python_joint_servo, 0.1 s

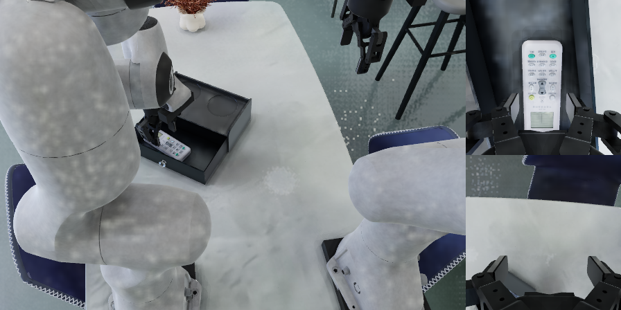R joints 1 -41 0 -154 -1 113 44, 326 -228 319, -1 -1 -100, -100 -3 1, 85. L joints -13 6 6 -157 -2 162 85, 392 189 65, 0 0 -100, -71 71 0, 52. Camera -245 110 816, 58 -9 -81, -15 -99 0
right.servo_j([0.014, -0.719, 0.004, -2.691, -0.011, 1.966, 0.774])
right.gripper.move(0.085)
left.servo_j([-0.219, 0.102, 0.110, -2.736, -0.033, 2.832, 1.491])
left.gripper.move(0.052)

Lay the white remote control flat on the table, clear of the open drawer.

left.servo_j([-0.214, 0.170, 0.095, -2.724, -0.066, 2.889, 1.513])
